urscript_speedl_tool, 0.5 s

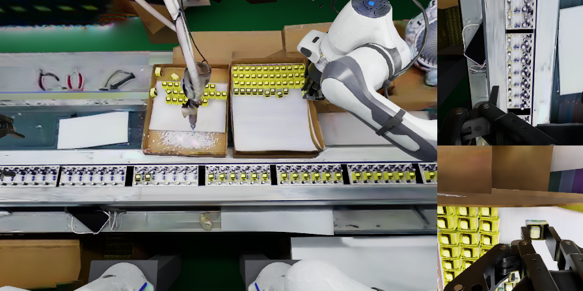R 280 702 396, -1 100 3, 7 3 -100, 24. L -486 561 147, 0 100 0, 0 0 100, 88. Camera 762, 0 96 29, 100 1 0

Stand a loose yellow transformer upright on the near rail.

speedl(in_tool([-0.092, 0.072, -0.005, 0.01, 0.00, 0.00]), a=5) # right
rq_move(254) # right
speedl(in_tool([0.000, 0.000, 0.000, 0.00, 0.00, 0.00]), a=5) # left
rq_move(0) # left
